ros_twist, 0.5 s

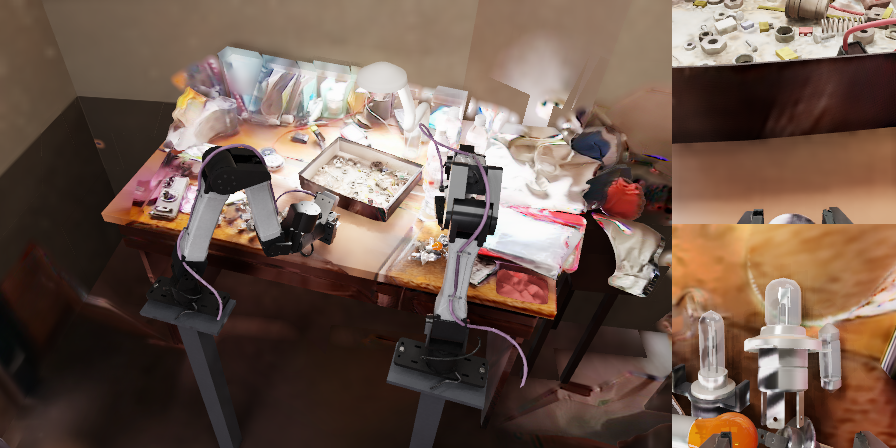R 369 -266 89, 20 6 -98, 28 -96 0, 34. L 346 46 60, 92 -26 -28, -27 -96 -3, 16. Camera -674 -285 1038, 69 22 -68, 30 -95 0

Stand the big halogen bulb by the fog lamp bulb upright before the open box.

right_twist: {linear: {x: 0.000, y: 0.000, z: 0.000}, angular: {x: 0.00, y: 0.00, z: 0.00}}
right_gripper: {position: 0.034}
left_twist: {linear: {x: -0.002, y: 0.000, z: -0.033}, angular: {x: 0.00, y: -0.01, z: 0.00}}
left_gripper: {position: 0.010}
